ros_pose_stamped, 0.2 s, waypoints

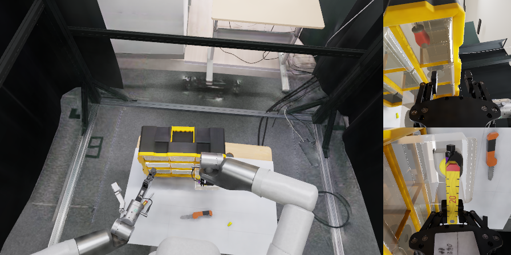R 414 -21 246, 6 6 -100, -100 -5 -7, 16. L 400 198 281, 95 -30 9, -11 -8 99, 44. Camera 56 15 1346, 48 3 -87, 10 -99 2
right_pose: {position: {x: 0.4136, y: -0.0208, z: 0.2462}, orientation: {x: -0.724, y: 0.689, z: -0.004, w: 0.043}}
right_gripper: {position: 0.0159}
left_pose: {position: {x: 0.4001, y: 0.1979, z: 0.2811}, orientation: {x: 0.566, y: 0.370, z: 0.466, w: 0.570}}
left_gripper: {position: 0.0442}

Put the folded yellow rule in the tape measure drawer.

right_pose: {position: {x: 0.4207, y: -0.0237, z: 0.2434}, orientation: {x: -0.730, y: 0.682, z: -0.028, w: 0.029}}
right_gripper: {position: 0.0000}
left_pose: {position: {x: 0.4125, y: 0.2054, z: 0.2906}, orientation: {x: 0.563, y: 0.390, z: 0.452, w: 0.571}}
left_gripper: {position: 0.0450}
